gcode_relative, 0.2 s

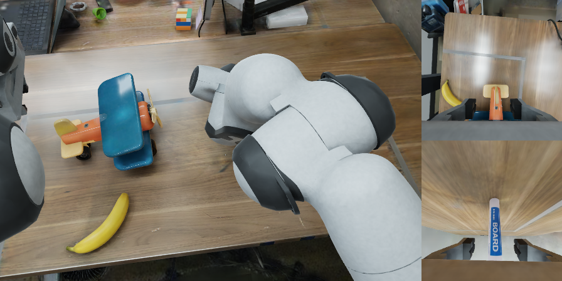R 640 -237 76, -1 -87 -49, 100 -1 0, 54. L 596 386 259, 0 -1 -100, 100 9 0, 50. Camera 5 57 882, 56 -8 -82, -14 -99 0

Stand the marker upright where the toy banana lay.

T1 G91 G1 X0.5 Y9.8 Z8.1 A0.0 B0.0 C0.0 S54.3
T2 G91 G1 X0.0 Y0.0 Z0.0 A0.0 B0.0 C0.0 S49.2
